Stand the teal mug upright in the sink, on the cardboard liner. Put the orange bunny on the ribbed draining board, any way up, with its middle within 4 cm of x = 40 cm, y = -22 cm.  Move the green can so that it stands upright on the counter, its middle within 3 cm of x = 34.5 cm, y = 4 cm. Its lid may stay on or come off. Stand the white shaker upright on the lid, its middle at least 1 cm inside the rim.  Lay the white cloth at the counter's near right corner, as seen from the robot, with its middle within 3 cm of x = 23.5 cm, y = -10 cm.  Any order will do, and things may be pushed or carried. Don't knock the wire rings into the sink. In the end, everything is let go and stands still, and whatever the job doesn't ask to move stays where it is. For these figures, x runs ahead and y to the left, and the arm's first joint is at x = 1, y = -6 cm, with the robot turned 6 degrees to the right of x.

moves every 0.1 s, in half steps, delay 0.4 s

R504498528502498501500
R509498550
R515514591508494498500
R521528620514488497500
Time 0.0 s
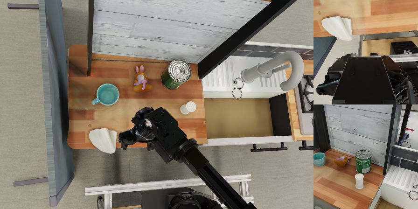C571 R526648260498598479400499503050

R526534635516488496500
R524536638517486499500
R522536621514486499500
R521536609513490498500
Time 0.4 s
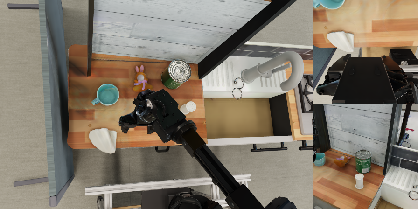C571 R527649273498599483400497497050

R516538570508494498500
R510540537504496498500
R506522513
R504506505
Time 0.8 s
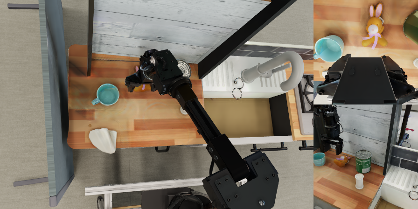C571 R530656300498600495401497487050

R505498503
R505498503
R504498500
R504500500
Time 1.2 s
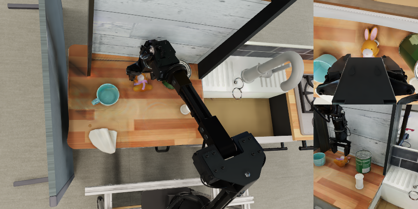C571 R531661307498600497401497485050

hold
hold
hold
R503522502
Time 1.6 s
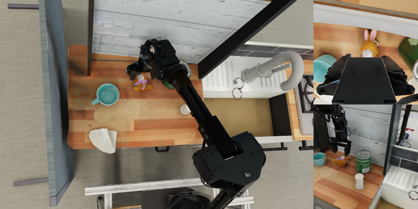C571 R531661307498600498401498484050

R502544504
R504554500
R503550499
R502530497498500499460
R501512494498500499460
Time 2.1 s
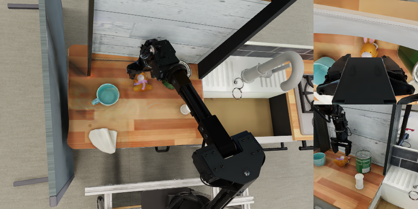C571 R531663309498600500401498484050

R501504494498500499465
R501504494498500499483
R500504496498500499483
R501504494497500501483
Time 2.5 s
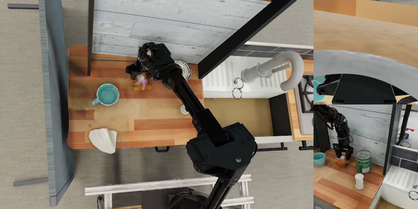C571 R531670310498600501401498484035

R500472496
R500440496
R499436502
R497444505
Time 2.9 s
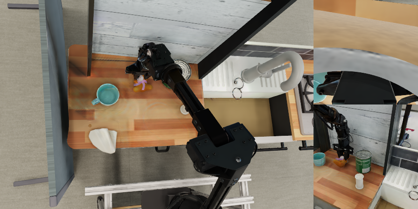C571 R532670310498600501401498484017

R497468505
R498484503
R498490503
R498492503
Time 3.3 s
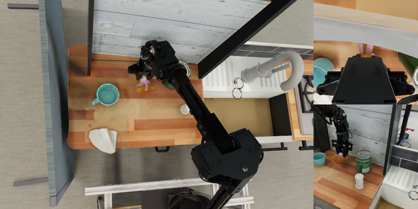C571 R532664308499600498401499484017

R498490503
R498490503
R498494503
R499496502
hold
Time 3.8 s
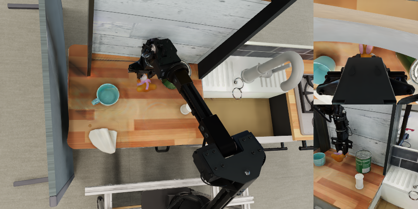C571 R532662308499600498401499484017

hold
hold
hold
R509478494500498500490
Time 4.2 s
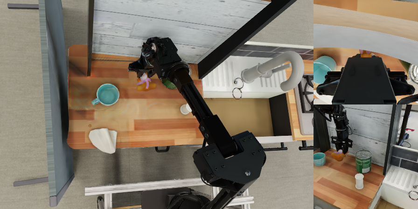C571 R532661308499600499401498484017

R518456490500494500490
R556440478502484501490
R587438461500476500490
R617454454499478497490
R627474453501474498490
R634504464498474499490
R637526475498476499490
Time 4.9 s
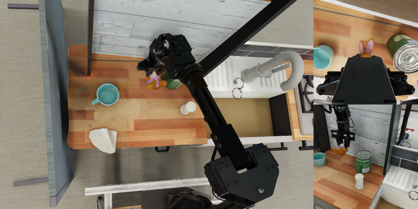C571 R538650306498600501404498473017

R638542493498476499490
R637550506498478499490
R623556528498476499490
R612556547498474499490
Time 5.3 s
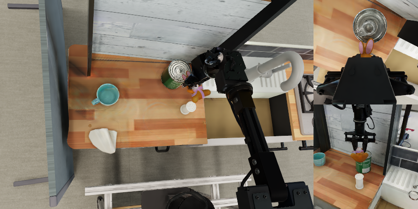C571 R564645299498600501413499451017

R569556568498472499490
R534558579497470501490
R504562566497474501490
R486570546497482501490
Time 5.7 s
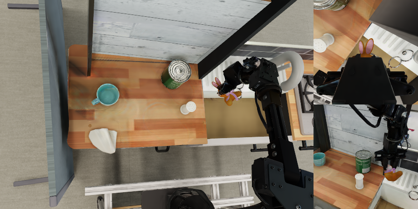C571 R589654301499600500425499434017

R484556523497488501490
R489544507
R495524504502498501529
R496512502500500500529
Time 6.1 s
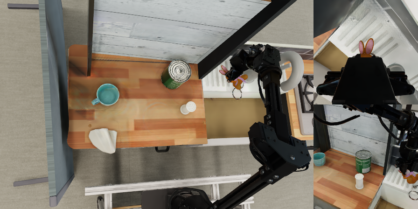C571 R598665314500600500438500422017

R498510499500500500522
R496510500
R496508500
R496508500
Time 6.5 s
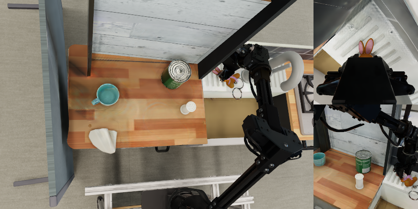C571 R597670316500600499441499420033

R497506501
R498504499
hold
hold
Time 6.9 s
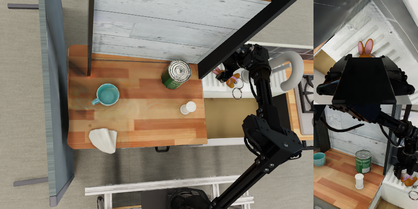C571 R597670316500600500441500419045

hold
R498464499
R497426501
R507420488
R519426481
R511452448500498496500
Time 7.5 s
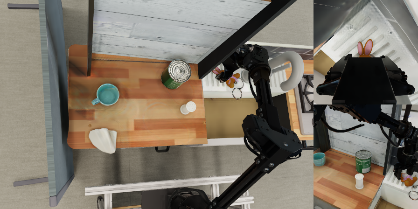C571 R597671317500600500441500419045

R497468423498496496500
R456470415495494492500
R419466418493492489500
R389466447492486486500
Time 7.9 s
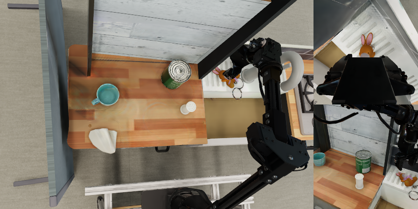C571 R596658314500600501442501419045

R374472477492480483500
R405480515490484485500
R436484540492486486500
R470508545496492491500
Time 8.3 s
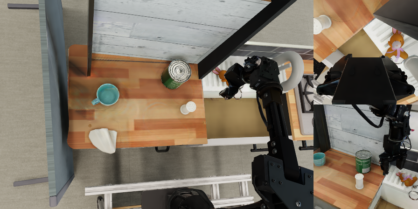C571 R590653299504600496443499418045

R491532534496496495500
R502526515496500495500
R501508505
R501496503
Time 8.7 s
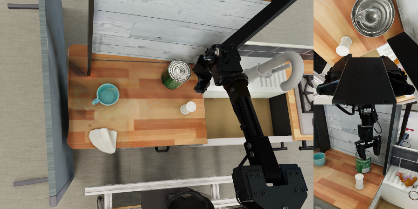C571 R569649300515599492454500411045

R501494503
R502494504
R501496503
hold
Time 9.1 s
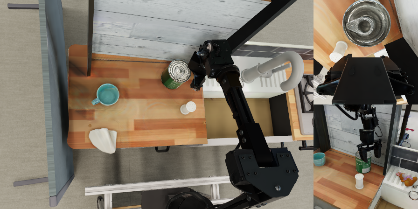C571 R568654303517598489455498411045

hold
hold
R500520500
R500540500
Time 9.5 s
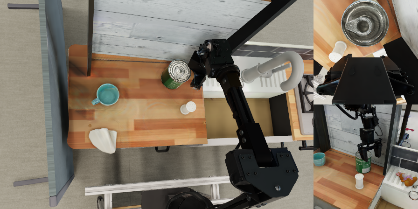C571 R568654304518598490455499411045

R501546498
R499546495
R490534497496498500500
R481524500496496500500
R470514503497478501500
R461510507499464502500
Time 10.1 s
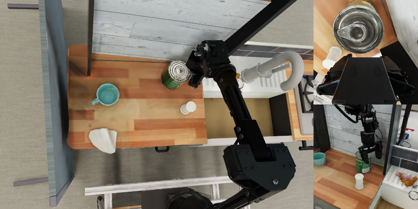C571 R568658306518598493454502411045

R449508504497444501500
R438506502497428501500
R430506492497420501500
R430506484498418499500
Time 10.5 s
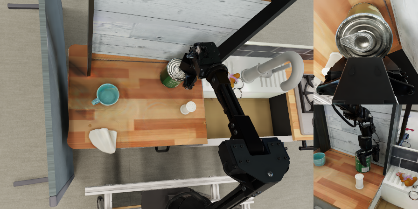C571 R565662306519598493461501408046

R445506476497434501500
R456502473497450501500
R479504480497474501500
R493504489497490501500
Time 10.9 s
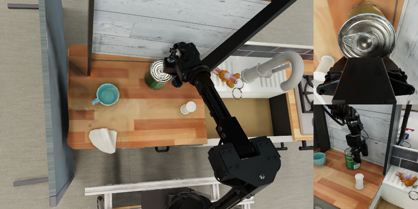C571 R555662307520598503504502400046

R498504492
R500504493
R500506493
R500504493
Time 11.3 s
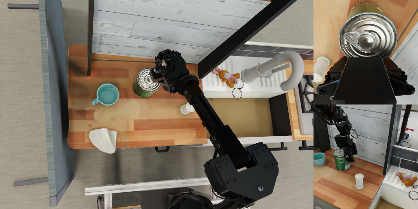C571 R547662304518598510538502407046

R500504493
R500502496
hold
hold
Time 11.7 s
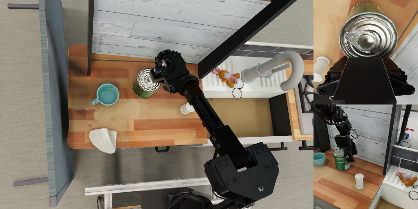C571 R547662304518598510539502408046

hold
hold
hold
R505472508
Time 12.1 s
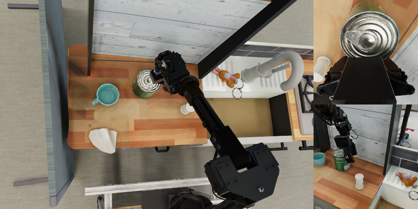C571 R547663303518598509540501408046

R511440516
R518426513502512501487
R522424511502524504487
R495446504499532509493
R471462501498538511500
R428476499497542512500
R397484500497546512500
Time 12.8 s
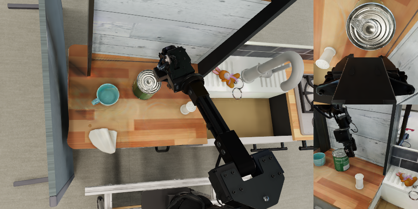C571 R548654302520598506541497409037

R378514494494546513500
R375542490495550516500
R402552485494544513500
R421550487498536511500
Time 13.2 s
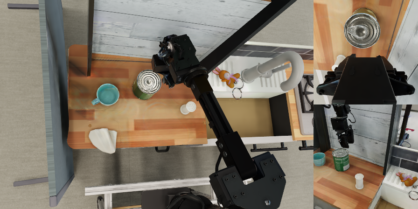C571 R540647302513599498512497401033

R454540495500524507500
R477534500501512505500
R490518501501508503500
R495502504501506503500
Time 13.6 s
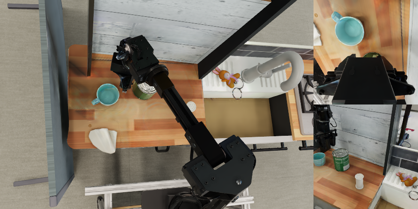C571 R517655299503600491480491402033

R498500503
R498500503
R497500505
hold
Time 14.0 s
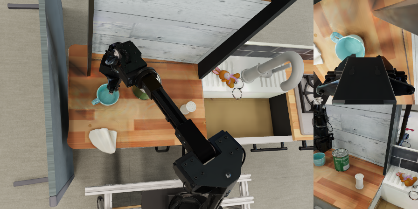C571 R512659299499600493474493404033

hold
hold
hold
R501520503
R500540500
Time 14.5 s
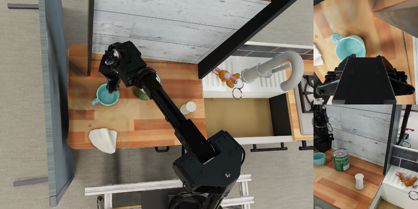C571 R512660299498600492473492404033

R501544498
R504544493
R504526498498500499466
R502510497497500498466
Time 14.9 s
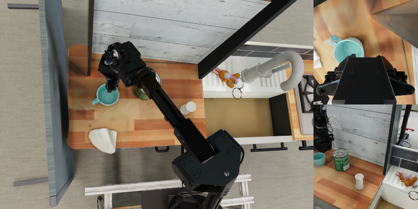C571 R511662300497600494473493404033

R503502499498500499481
R503502499498498499494
R503502499498500499494
R501502498500500500494
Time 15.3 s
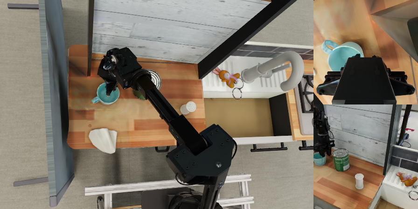C571 R511668299497600493472493404012

R501472498
R501438498
R500438500
R500446504
R499464506
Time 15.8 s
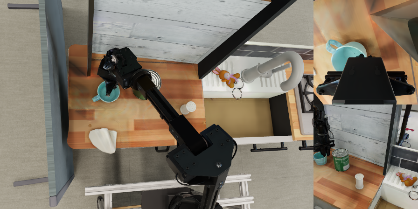C571 R511668299497600493472492404006

R500480504
R500490504
R501490503
R501488503
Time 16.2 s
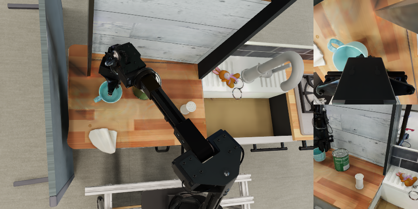C571 R512661298498600490472490404005

R500490504
R498490503
R500494500
hold
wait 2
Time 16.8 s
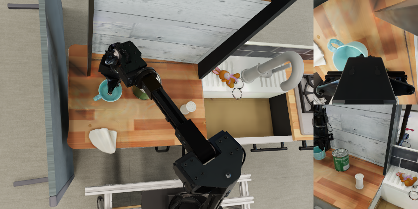C571 R512659298498600491472491404005

hold
R510482492498504499495
R521464485498508499495
R550454467502520501495
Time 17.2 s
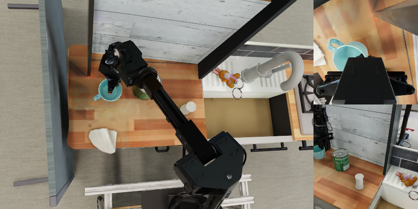C571 R512658298497600492472491404005

R580454450502532501495
R607462448500538500495
R618468457502542501495
R624480465500544500495
R627490472502544501495
